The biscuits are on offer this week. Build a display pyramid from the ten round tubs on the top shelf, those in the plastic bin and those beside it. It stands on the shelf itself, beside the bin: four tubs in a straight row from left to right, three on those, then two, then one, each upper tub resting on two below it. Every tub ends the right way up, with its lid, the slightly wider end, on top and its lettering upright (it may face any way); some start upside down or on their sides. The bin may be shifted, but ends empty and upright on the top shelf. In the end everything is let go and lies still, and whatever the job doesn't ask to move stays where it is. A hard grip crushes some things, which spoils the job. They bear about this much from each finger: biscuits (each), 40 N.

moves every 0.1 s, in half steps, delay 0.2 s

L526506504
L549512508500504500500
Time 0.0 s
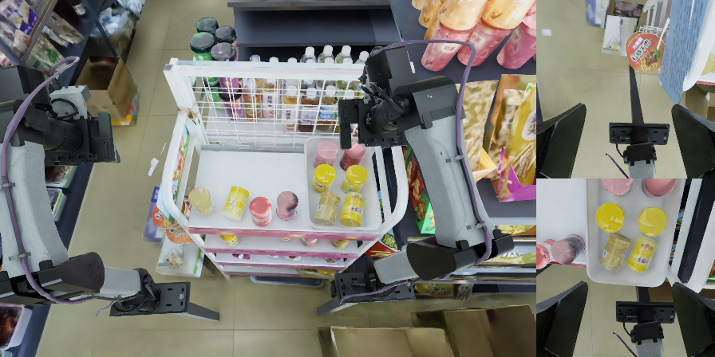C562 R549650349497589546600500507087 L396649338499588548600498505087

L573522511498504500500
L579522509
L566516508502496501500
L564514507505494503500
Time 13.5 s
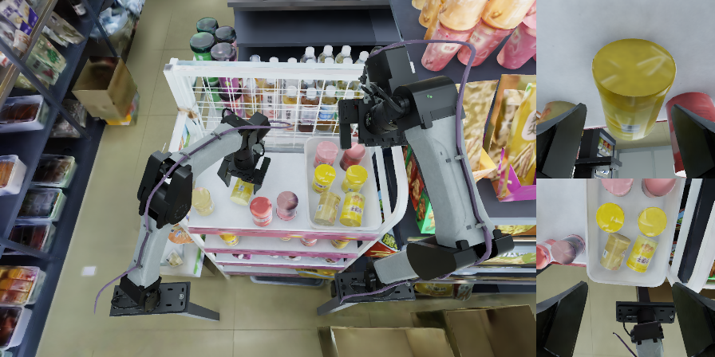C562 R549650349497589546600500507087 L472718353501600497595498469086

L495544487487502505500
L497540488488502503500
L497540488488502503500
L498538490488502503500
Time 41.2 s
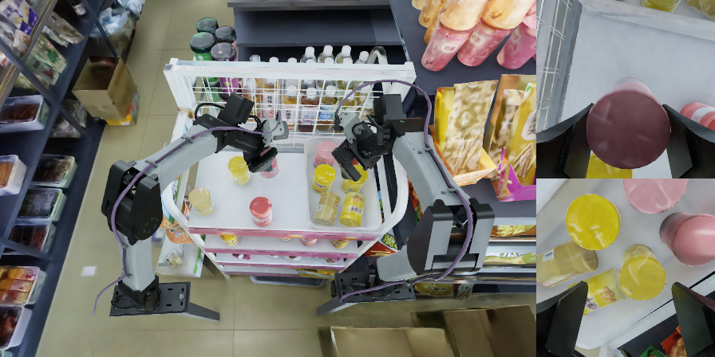C562 R554692360466589531566499575087 L494697367571570508514497401064

R521532486481502490500 L489576490491508515490
R519530485482502492500 L489572488491506513490
R517528484482502492500 L491570488490506511490
R513528485482500492500 L490570486488506511490
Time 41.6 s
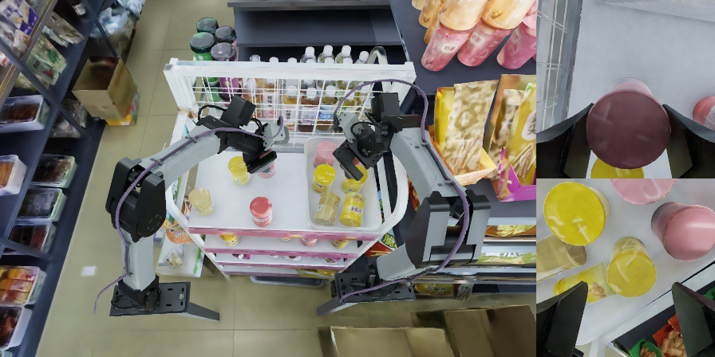C562 R557694361472591530566496575087 L492701369568573509511502401064

R513528485482500494500 L492574485488506511490
R515528484482502494500 L492576483488504511490
R510526481483502496500 L494568483488504509490
R507524480483500498500 L496562483487504507490
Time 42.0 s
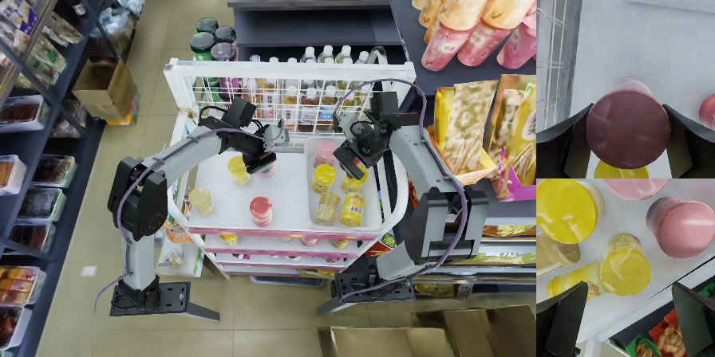C562 R559695362476593528566494575087 L492703370566574509509504401064

R505522480484500500500 L495562481485504506490
R503522481484500500500 L497562480485504506490
R503522481484502500500 L497562480485502506490
R503524479484502500500 L497560480485502506490
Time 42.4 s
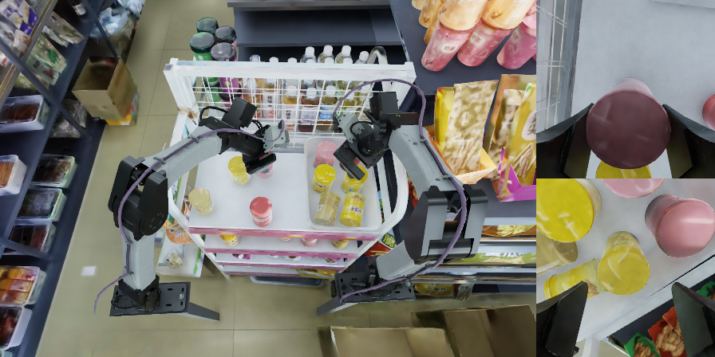C562 R559696362477593528565494575087 L491704370565575509509504401064

R503520481485502499500 L497552480487502505490
R502512485490502500500 L498534484490502502490
R502506491 L502512491
R503502495 L503498497
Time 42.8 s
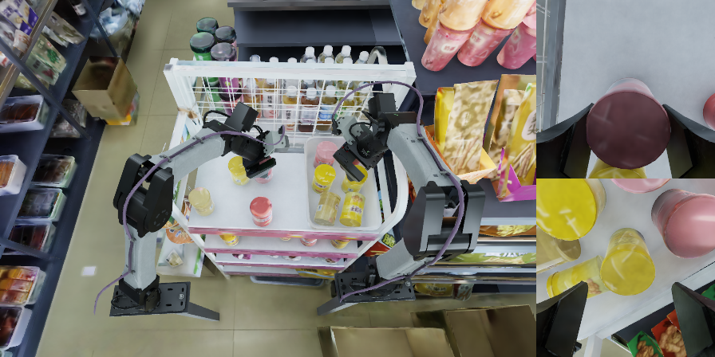C562 R559698360477595523565497576087 L490711368563578505509499400064

L503496497
L503496497
L503496497
L503496497
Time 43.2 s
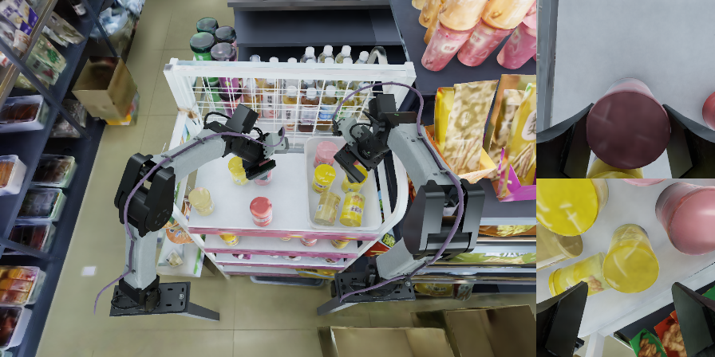C562 R560699359477595521566499575087 L490712368563578504509498400064

hold
hold
hold
R497518513507506502500 L500506502
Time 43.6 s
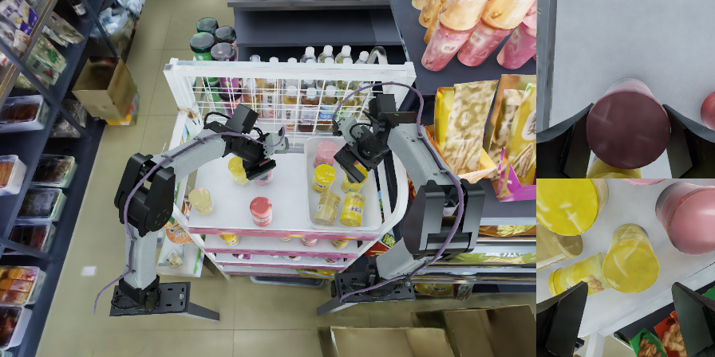C562 R560699359477595521566499575087 L491712367563577504508498400064

R494536526511512503500 L500512502
R496556524509512502500 L500512502
R497568519507508502500 L500510502
R498560509502506501500 L500506502
R498550499500504500500 L500506502
R498530500 L500504502
